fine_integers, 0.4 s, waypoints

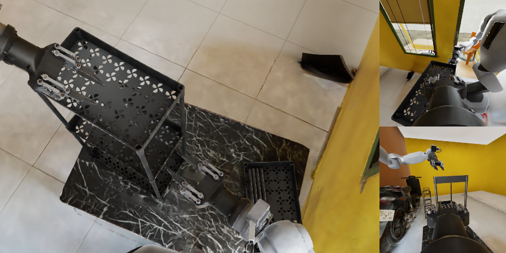R 342 45 442, 41 90 -12, 91 -42 -3, 42. L 395 213 598, 0 -80 -60, -100 -1 2, 42. Camera 131 -50 1246, 35 10 -93, 27 -96 0
34212,4463,44220,-16316,-10146,-14167,4173,39457,21342,59824,16765,-16485,8184,4224

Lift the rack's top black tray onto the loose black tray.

31383,7150,46292,-14948,-10856,-13934,4178,34423,19249,57155,13019,-17423,7584,4168
